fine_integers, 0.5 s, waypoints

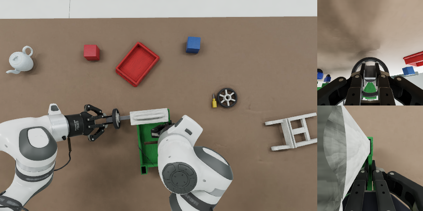R 476 -36 105, 35 2 -94, 9 -100 1, 8. L 497 191 52, 16 -73 -67, 99 11 13, 21. Camera 454 0 873, 12 0 -99, -1 -100 0
47597,-3576,10530,-30882,-1411,-5522,820,49731,19132,5190,16387,17235,-5897,2095

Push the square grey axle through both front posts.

47379,-2782,10683,-30736,-1592,-5621,0,49476,15714,5667,16234,17208,-6335,35
